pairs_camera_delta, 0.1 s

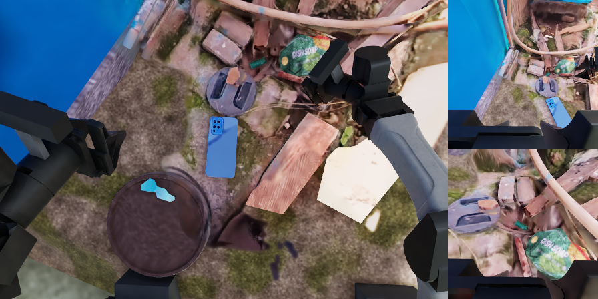R 228 -179 714, -55 -47 69, 61 -79 -5, 50. L -202 -30 457, 29 -70 65, 95 31 -9, 55. Camera 760, -9 1 -100

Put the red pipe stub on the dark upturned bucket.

R: position x=-13 y=-12 z=+15 rotation rx=-0.1 ry=+0.0 rz=+0.2 grip=-1 | L: grip=+1
